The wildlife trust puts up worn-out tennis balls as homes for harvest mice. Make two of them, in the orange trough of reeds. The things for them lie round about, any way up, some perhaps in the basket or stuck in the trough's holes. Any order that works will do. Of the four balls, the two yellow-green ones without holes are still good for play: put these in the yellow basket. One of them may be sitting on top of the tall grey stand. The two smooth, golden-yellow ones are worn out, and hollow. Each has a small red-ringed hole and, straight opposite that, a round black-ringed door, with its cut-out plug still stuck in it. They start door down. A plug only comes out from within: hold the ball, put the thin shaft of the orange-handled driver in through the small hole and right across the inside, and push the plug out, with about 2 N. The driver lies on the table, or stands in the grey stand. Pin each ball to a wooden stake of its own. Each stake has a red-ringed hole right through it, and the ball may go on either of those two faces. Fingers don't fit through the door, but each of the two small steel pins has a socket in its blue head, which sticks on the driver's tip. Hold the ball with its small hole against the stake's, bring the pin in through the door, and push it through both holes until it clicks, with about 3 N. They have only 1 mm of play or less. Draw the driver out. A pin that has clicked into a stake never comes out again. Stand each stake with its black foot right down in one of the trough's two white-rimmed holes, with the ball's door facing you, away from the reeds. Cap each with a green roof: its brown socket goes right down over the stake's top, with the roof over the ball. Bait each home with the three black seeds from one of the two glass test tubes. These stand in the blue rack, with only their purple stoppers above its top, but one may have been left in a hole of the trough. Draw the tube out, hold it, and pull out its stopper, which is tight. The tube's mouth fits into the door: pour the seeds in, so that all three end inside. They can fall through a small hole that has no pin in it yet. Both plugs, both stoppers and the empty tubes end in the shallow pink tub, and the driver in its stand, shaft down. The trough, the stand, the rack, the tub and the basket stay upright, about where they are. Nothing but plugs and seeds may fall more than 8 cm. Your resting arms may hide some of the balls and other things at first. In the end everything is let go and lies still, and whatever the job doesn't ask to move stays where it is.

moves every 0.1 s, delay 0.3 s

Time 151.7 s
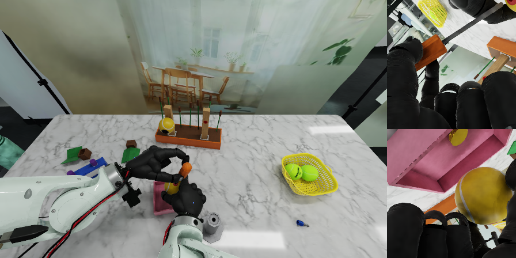C547 R486639305430545555435493424059e567591227 L496600301592531475525503597018e389539248

L498502500499499500490
L496504500498499501490
L497503500
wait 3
L499501501
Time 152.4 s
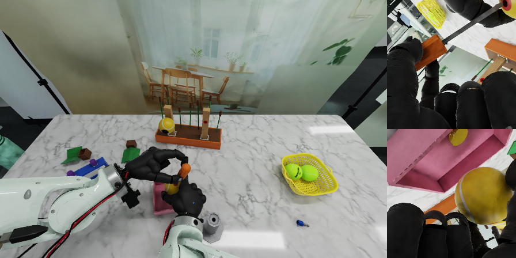C547 R486639305430545555435493424059e567591227 L495601301592531475525505597018e389539248

L498501501
L498502501
L498503501
L498505501
L499506500
L498508501
L498508501
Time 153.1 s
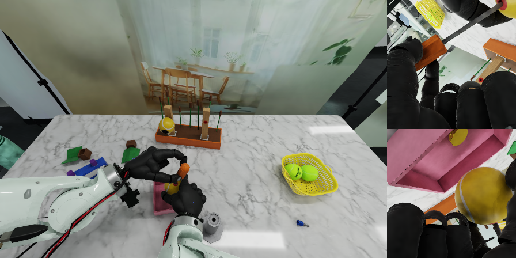C547 R486639305430545555435493424059e567591227 L494602301592531476524505597018e389540248

L499507501
L499507501
L498507500
L498507500
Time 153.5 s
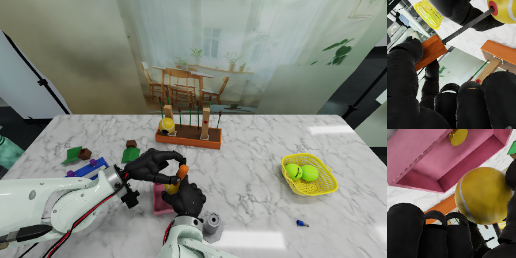C547 R486639305430545555435493424059e567591227 L493604302592531476524505597018e390541248

L499507501
L499507501
L499506500
L498507500
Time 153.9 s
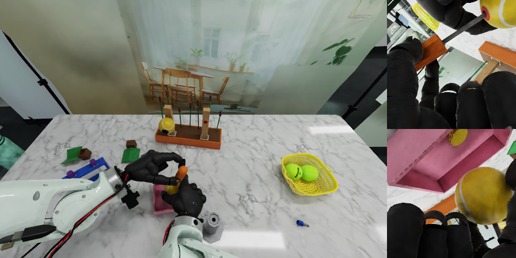C547 R486639305430545555435493424059e567591227 L493607302592531476524505597018e390542249

L498508500
L499507501
L499506501
L499507500
